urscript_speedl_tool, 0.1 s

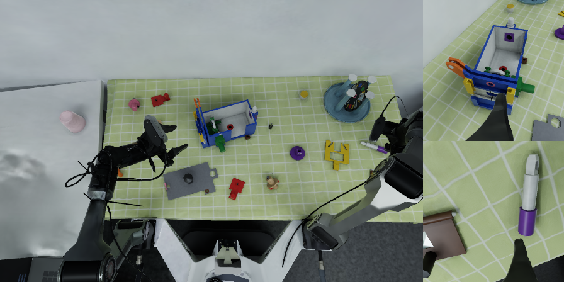R 584 918 299, 19 98 5, 42 -12 90, 39. L -145 747 274, 70 54 46, 52 5 -85, 64. Camera 999, -5 94 33, 100 6 0

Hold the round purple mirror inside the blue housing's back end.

speedl(in_tool([-0.007, 0.000, 0.005, 0.00, 0.00, 0.00]), a=5) # right
rq_move(154) # right
speedl(in_tool([0.000, 0.000, 0.000, 0.00, 0.00, 0.00]), a=5) # left
rq_move(91) # left
